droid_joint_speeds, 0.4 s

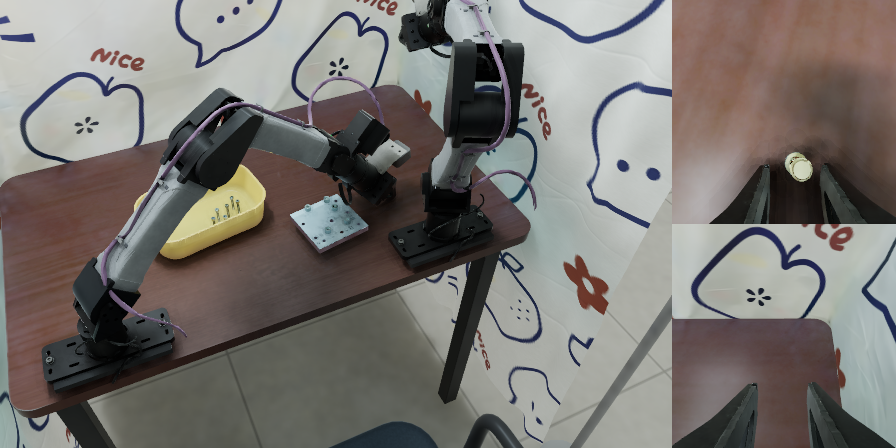R joints -26 61 57 -34 -21 -16, 318 -396 263, 81 0 -59, 0 -100 0, 28. L joints -74 140 100 -9 0 0, 161 -277 14, 17 -63 -75, -96 -26 0, 28. Camera -623 190 828, 64 -29 -71, -41 -91 0

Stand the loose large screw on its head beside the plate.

[0.00, 0.00, 0.00, 0.00, 0.00, 0.00, 0.69, 0.00, -0.35, -0.05, -0.29, 0.00, -0.01, 0.69]
